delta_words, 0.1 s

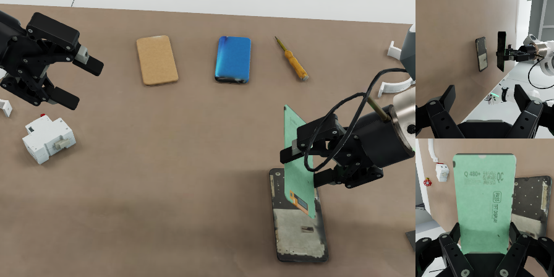R 138 605 416, -75 66 6, 66 75 -4, 79. L -161 492 473, 83 54 -12, 54 -84 -9, 87. Camera 717, 0 79 62, 100 -1 0

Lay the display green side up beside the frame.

R right 41 down 13 near 16 ccw 1 tipright 15 close 11 L left 14 up 2 near 8 ccw 1 tipleft 3 open 1
